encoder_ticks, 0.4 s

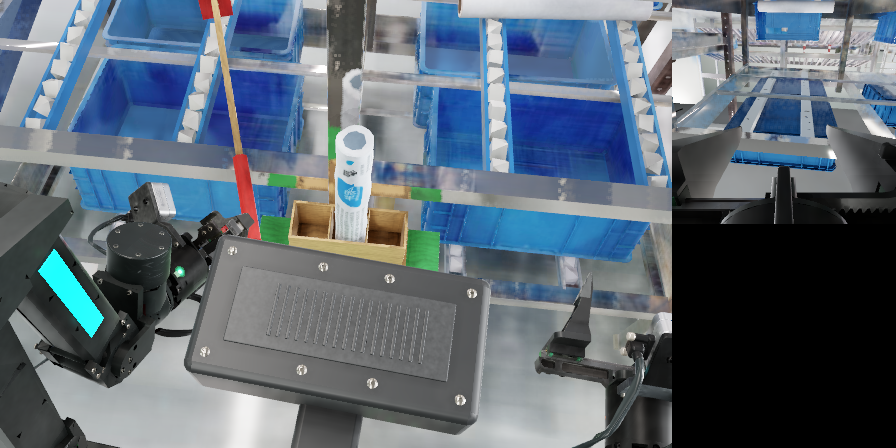R joints 1 3 -1 0 1 -3, 247 -257 185, 100 -1 -7, 1 100 -4, 86. L joints -10 106 10 63 5 -52, 317 171 3, 80 -26 -54, -26 66 -71, 51. Camera 6 -24 767, 41 8 -91, 19 -98 0
2060,2086,2042,2051,2063,2010,86,1929,3255,2157,2765,2106,1457,51

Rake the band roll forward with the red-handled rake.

2060,2086,2042,2051,2063,2010,86,1927,3325,2173,2827,2098,1447,51
